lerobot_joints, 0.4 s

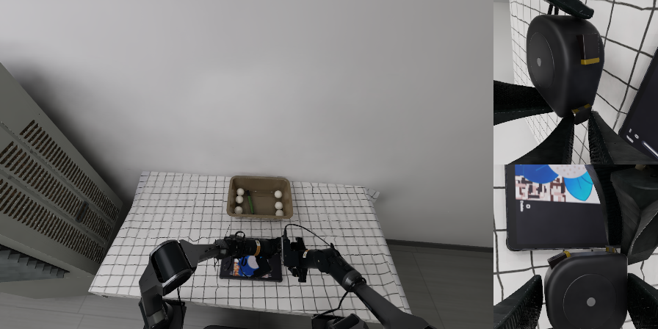R joints 28 73 -34 15 35 -79, 208 -149 99, 24 30 -92, 96 5 26, 61. L joints -50 108 -54 61 -22 45, 246 -111 91, 23 -77 -59, -17 57 -81, 11. Camera -44 13 936, 65 4 -76, 8 -100 1
{"right_j1.pos": 27.6, "right_j2.pos": 72.5, "right_j3.pos": -33.6, "right_j4.pos": 15.4, "right_j5.pos": 34.7, "right_j6.pos": -79.2, "right_grip.pos": 61, "left_j1.pos": -50.4, "left_j2.pos": 107.7, "left_j3.pos": -54.1, "left_j4.pos": 60.5, "left_j5.pos": -22.3, "left_j6.pos": 44.8, "left_grip.pos": 11}

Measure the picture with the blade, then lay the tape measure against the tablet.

{"right_j1.pos": 27.5, "right_j2.pos": 72.5, "right_j3.pos": -33.6, "right_j4.pos": 15.4, "right_j5.pos": 34.7, "right_j6.pos": -78.8, "right_grip.pos": 51, "left_j1.pos": -49.7, "left_j2.pos": 105.6, "left_j3.pos": -52.9, "left_j4.pos": 63.9, "left_j5.pos": -22.4, "left_j6.pos": 41.1, "left_grip.pos": 34}
